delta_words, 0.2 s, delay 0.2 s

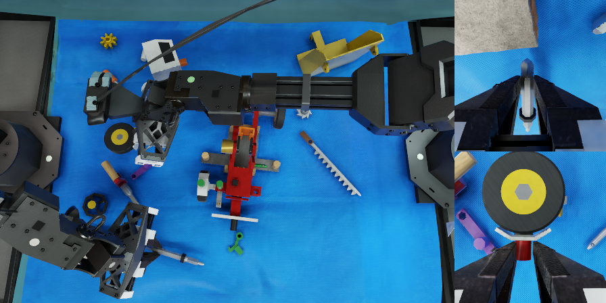R -163 600 170, -48 87 -9, -1 10 100, 12. L -137 630 -48, 30 95 -9, 25 1 97, 10. Camera 657, 1 97 23, 100 -1 0

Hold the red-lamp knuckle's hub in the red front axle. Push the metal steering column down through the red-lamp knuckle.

R right 20 up 76 tipnear 3 cw 4 tipleft 4 close 12 L right 8 up 34 away 4 tipnear 6 ccw 7 tipright 2 close 10
